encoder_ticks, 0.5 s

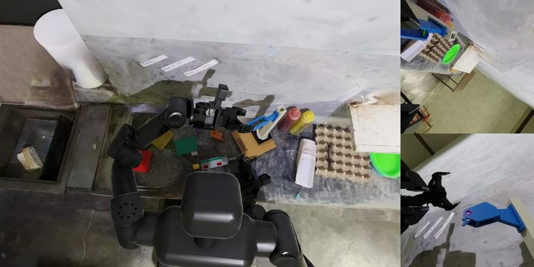R joints 35 -28 24 -117 -110 -5 60, 303 -151 287, 70 21 68, 56 41 -72, 25. L joints -55 25 -49 -103 103 46 2, 417 -158 437, 5 -98 -17, -81 -14 57, 107. Camera 37 29 1284, 34 2 -94, 8 -100 1
2445,1726,2321,715,800,1991,2734,25,1419,2330,1485,879,3220,2574,2070,107

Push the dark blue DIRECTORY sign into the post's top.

2524,1689,2253,662,1093,1962,2456,25,1419,2330,1485,879,3220,2574,2070,107
